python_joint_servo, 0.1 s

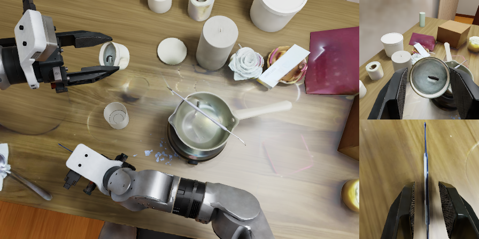R joints -65 6 73 17 67 45 -24, 188 192 24, 21 63 -75, 95 -32 0, 24. L joints -48 79 -15 7 -66 26 -60, 332 148 289, 44 -87 -22, -89 -45 -1, 42. Camera 155 35 705, 24 -1 -97, 19 -98 6
right.servo_j([-1.130, 0.106, 1.275, 0.291, 1.171, 0.777, -0.420])
right.gripper.move(0.024)
left.servo_j([-0.836, 1.371, -0.265, 0.126, -1.160, 0.454, -1.047])
left.gripper.move(0.042)

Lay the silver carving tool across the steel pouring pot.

right.servo_j([-1.112, 0.128, 1.324, 0.365, 1.118, 0.720, -0.370])
left.gripper.move(0.000)
